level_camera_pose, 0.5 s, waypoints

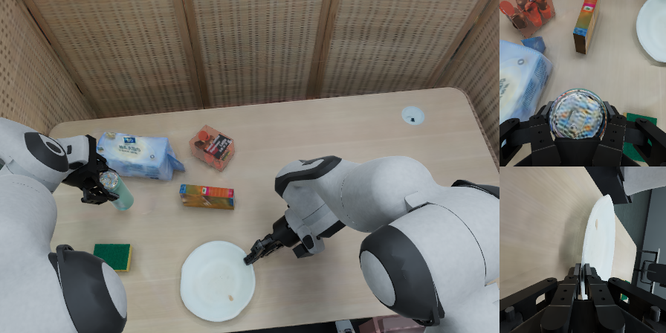R -14 1027 249, -72 56 -40, -49 -83 -27, 5. L -367 901 407, 41 91 8, 18 0 -98, 54. Camera 1079, -2 89 45, 100 2 0
R496757312428556460451417473005 L408725352541591508518500402054

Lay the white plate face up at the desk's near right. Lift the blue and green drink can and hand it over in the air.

R501748313428556460451417473000 L412716351542591507518500402014
